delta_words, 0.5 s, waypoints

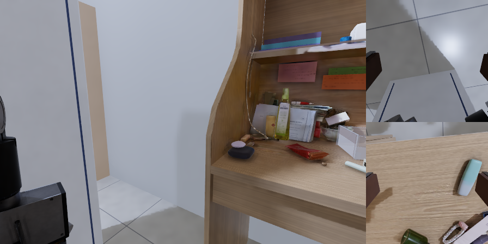R 562 77 188, 0 100 0, -77 0 63, 74. L -263 320 222, -6 100 1, -72 -4 -70, 74. Base. Head 0 10. Camera 221, 0 18 98, 100 0 0

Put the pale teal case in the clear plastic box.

R right 0 tipaway 0 L tipaway 0 B525504523
